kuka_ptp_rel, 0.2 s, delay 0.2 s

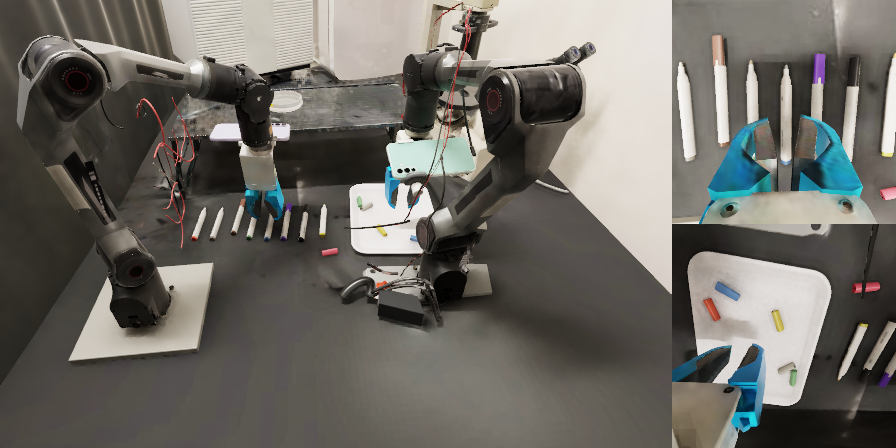R joints 12 63 -43 -2 69 -35, 193 -238 59, 12 2 -99, 6 100 3, 26. L joints -54 87 -59 12 59 78, 214 58 39, 23 -1 -97, -11 -99 -2, 28. Camera -499 -22 569, 78 -8 -62, -11 -99 -1

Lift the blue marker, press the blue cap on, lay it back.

R: GRIP(26.7)
L: PTP_REL {A1 0.00, A2 0.42, A3 0.80, A4 0.19, A5 -1.17, A6 -0.34}
L: GRIP(27.6)
